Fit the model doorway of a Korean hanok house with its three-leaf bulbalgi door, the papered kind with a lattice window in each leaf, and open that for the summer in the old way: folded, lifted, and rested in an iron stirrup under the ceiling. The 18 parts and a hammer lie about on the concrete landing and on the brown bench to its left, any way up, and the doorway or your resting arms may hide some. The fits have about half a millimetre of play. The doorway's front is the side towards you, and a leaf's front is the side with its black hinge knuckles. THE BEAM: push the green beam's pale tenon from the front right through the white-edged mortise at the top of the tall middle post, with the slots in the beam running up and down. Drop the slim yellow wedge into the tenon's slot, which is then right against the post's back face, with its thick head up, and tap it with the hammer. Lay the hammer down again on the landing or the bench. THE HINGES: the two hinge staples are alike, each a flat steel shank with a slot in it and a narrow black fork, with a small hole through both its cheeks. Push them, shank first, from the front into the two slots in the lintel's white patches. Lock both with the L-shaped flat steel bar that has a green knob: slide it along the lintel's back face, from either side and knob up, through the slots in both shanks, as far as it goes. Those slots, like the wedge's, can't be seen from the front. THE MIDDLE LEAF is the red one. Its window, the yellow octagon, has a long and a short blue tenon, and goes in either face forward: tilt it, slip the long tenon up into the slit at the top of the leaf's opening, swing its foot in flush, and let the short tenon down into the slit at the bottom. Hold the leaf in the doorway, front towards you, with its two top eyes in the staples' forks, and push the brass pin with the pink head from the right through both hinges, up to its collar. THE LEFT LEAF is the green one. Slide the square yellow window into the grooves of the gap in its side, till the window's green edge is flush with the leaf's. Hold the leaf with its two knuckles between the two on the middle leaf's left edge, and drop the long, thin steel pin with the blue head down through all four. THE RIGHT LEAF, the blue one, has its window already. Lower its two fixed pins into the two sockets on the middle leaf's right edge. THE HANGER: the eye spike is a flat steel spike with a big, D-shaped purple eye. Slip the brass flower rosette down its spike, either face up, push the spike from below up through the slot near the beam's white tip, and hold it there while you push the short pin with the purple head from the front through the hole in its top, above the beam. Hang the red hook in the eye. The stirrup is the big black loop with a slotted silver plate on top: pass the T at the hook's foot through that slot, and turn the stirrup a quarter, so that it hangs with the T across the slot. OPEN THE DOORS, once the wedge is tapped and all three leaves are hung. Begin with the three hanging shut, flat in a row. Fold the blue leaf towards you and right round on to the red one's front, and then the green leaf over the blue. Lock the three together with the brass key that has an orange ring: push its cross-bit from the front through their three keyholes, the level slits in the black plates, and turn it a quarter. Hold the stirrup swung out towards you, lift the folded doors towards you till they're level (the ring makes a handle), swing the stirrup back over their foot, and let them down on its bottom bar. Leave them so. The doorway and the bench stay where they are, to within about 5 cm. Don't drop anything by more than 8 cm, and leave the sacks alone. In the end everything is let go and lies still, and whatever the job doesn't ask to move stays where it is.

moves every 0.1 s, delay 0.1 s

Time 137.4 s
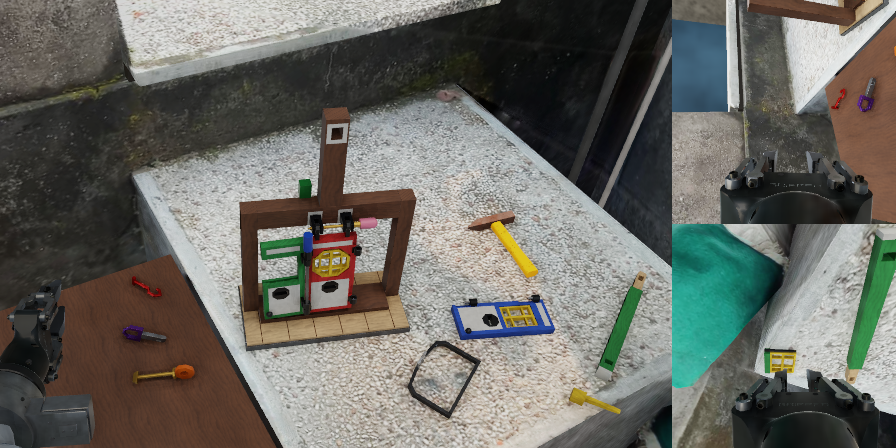C543 R652701426537581546418505557023e627613304 L426673397494532595502595468036e407567289

R529509502498505500500 L491499498
R519505501499503500500 L494498500
R507503501 L497499500
R502502500 L498498500
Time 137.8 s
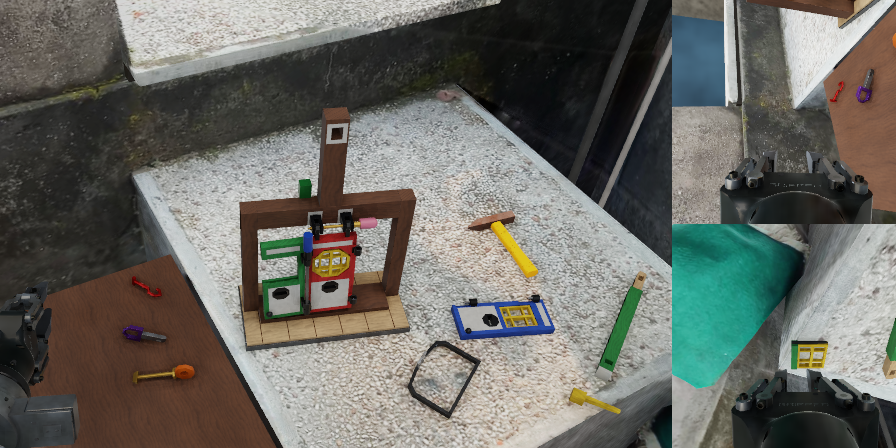C543 R664704426540581543421506561023e626615308 L423673396493533594502594467036e406566287

R499502500 L499498501
hold
R498502500
R498501500
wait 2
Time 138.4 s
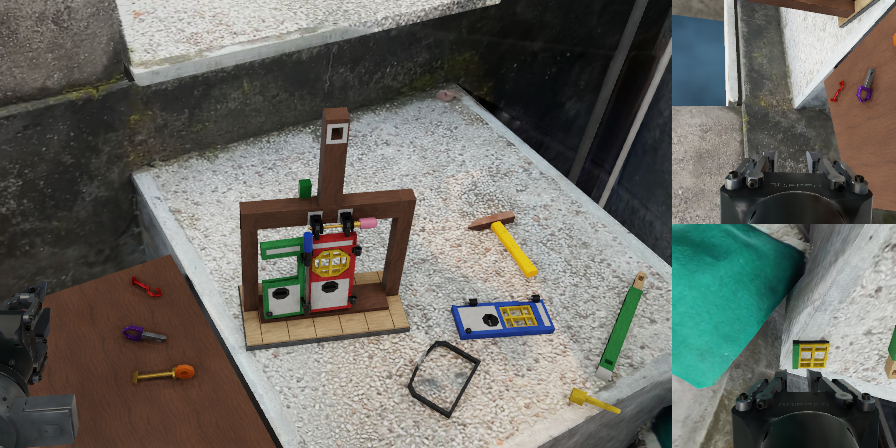C543 R664704426540581542421506561023e625615309 L422672396493533594503594467036e406566287

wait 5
R502509502
R504516504
R506519504
R506517505
R505515505
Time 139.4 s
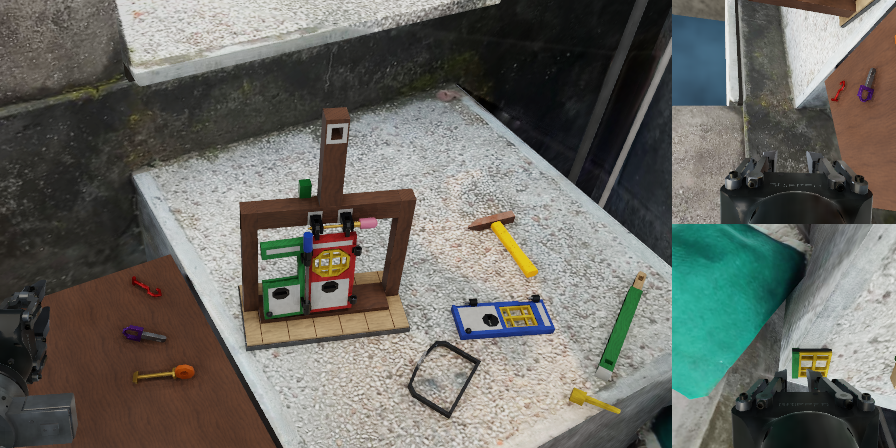C543 R665710428539582542421506561023e624618311 L422672396493533594503594467036e406566286

R504513505
R502508504
R501505503
R500502502
